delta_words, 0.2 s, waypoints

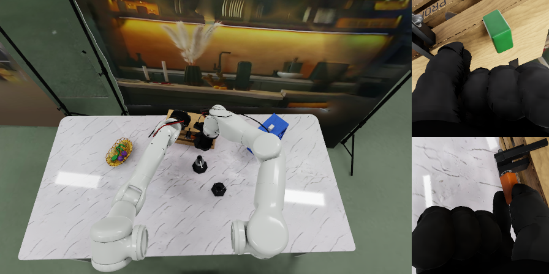R -45 1148 651, -36 62 70, 13 -71 69, 11, tips 7 -136 188, 8 -168 190, 10 -130 121, 20 -128 110, 29 -125 98. L -98 1127 701, 18 98 -8, -2 9 100, 0, tips -25 154 176, -28 169 177, -16 137 116, -2 136 108, 9 134 100. Camera 1298, 0 87 50, 100 0 0

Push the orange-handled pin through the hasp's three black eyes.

R left 6 away 2 tipaway 0 close 11t500500500i500500500 L down 4 near 1 tipaway 0t500500500i500500500
